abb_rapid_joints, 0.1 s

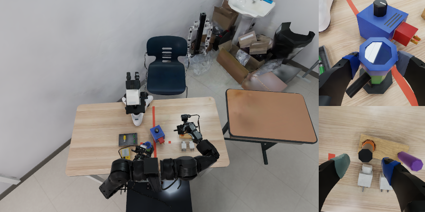R joints 33 46 -42 87 57 -18 -58, 341 -212 133, 32 5 -95, 13 -99 -1, 46. L joints 15 -30 42 96 -19 19 -10, 241 54 108, 84 -39 -37, -42 -91 -2, 47. Camera -182 -38 1380, 51 0 -86, -4 -100 -2
T_ROB_R: MoveAbsJ [33.4,45.6,-42.1,87.2,56.7,-18.3,-57.9], vmax, fine, tool0;
T_ROB_R: g_MoveTo 45.9;
T_ROB_L: MoveAbsJ [14.8,-29.7,42.1,95.6,-18.7,18.8,-9.6], vmax, fine, tool0;
T_ROB_L: g_MoveTo 47.3;

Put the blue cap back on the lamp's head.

T_ROB_L: MoveAbsJ [14.8,-29.7,42.1,95.6,-18.7,18.8,-9.7], vmax, fine, tool0;
T_ROB_L: g_MoveTo 68.1;
